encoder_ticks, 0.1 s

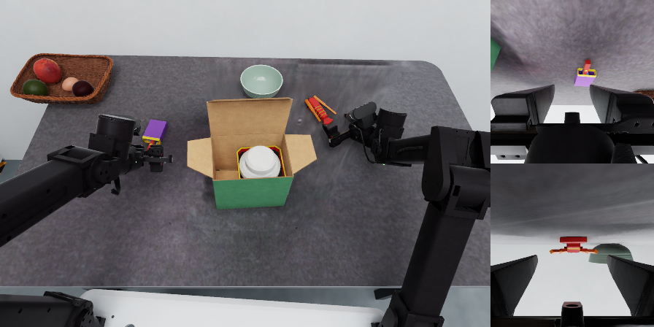R joints -8 130 74 25 -33 -19, 565 -281 31, 77 46 -45, -51 86 0, 85. L joints -11 82 49 -16 -5 -9, 370 241 113, 62 -5 -78, 4 100 -3, 52. Camera -18 5 717, 53 -1 -85, 2 -100 3
1952,3529,2887,2334,1674,1830,85,1920,2985,2602,1861,1988,1945,52

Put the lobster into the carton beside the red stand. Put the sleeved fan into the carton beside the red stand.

1952,3529,2887,2334,1674,1830,86,1985,3056,2451,2231,2024,2017,50
